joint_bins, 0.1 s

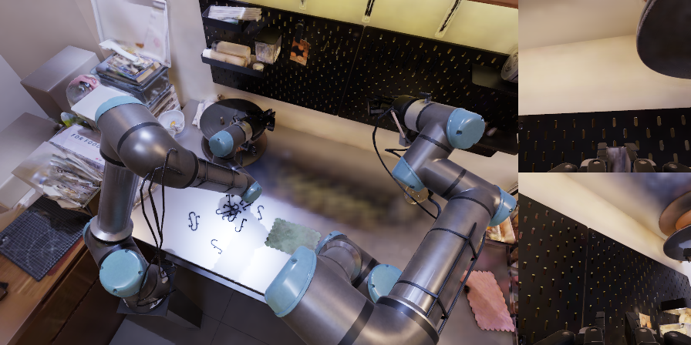R joints 50 -125 126 -133 -40 -41, 478 -327 454, 82 31 -49, -36 93 0, 22. L joints 43 -59 115 -218 -76 -4, 631 -22 234, 81 -51 -30, 54 84 0, 19. Camera -192 -24 1038, 56 3 -83, 6 -100 0

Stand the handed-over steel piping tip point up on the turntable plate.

128 128 128 128 128 128 66 131 129 134 122 134 126 0
